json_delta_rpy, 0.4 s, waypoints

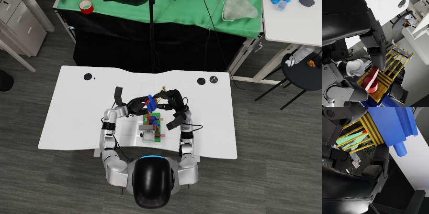R 325 -14 311, 24 91 -34, 39 23 89, 48, tips 2 56 135, -1 114 130, -42 45 65. L 323 33 299, -29 -73 62, -67 62 41, 36, tips 13 -62 127, 11 -107 133, -36 -43 61. Camera -3 -33 1091, 36 0 -93, -2 -100 0

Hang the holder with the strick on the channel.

{"right": {"position": {"x": -0.3, "y": 0.2, "z": 1.4}, "rotation": {"roll": 0.1, "pitch": -0.3, "yaw": 0.3}, "grip": 0.00, "middle": {"middle_x": 0.0, "middle_y": 0.0, "middle_z": -0.1}}, "left": {"position": {"x": 1.3, "y": -1.8, "z": 1.4}, "rotation": {"roll": -6.7, "pitch": -12.6, "yaw": 7.0}, "grip": 0.00, "thumb": {"thumb_x": 0.0, "thumb_y": -0.1, "thumb_z": 0.0}, "index": {"index_x": -0.1, "index_y": -0.3, "index_z": 0.1}, "middle": {"middle_x": 0.0, "middle_y": 0.0, "middle_z": -0.1}}}
